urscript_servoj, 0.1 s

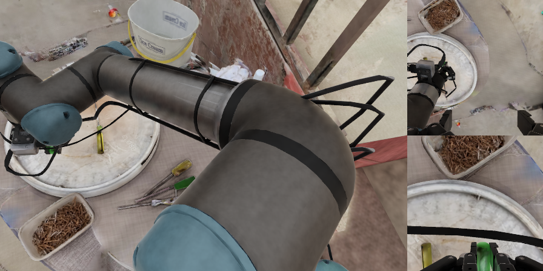R joints 126 -59 85 -117 -89 43, 463 210 92, 0 3 -100, 11 99 3, 20. L joints 72 -126 112 -103 -82 -16, 375 357 411, 47 0 -88, 0 100 0, 87. Camera 78 -2 759, 45 -23 -86, -25 -96 13
servoj([2.2009, -1.0307, 1.4861, -2.0476, -1.5499, 0.7436]) # right
rq_move(197) # right
servoj([1.2502, -2.2038, 1.9627, -1.7994, -1.4226, -0.2829]) # left
rq_move(0) # left

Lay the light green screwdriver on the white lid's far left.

servoj([2.2400, -0.9051, 1.3264, -1.9727, -1.5585, 0.6864]) # right
rq_move(255) # right
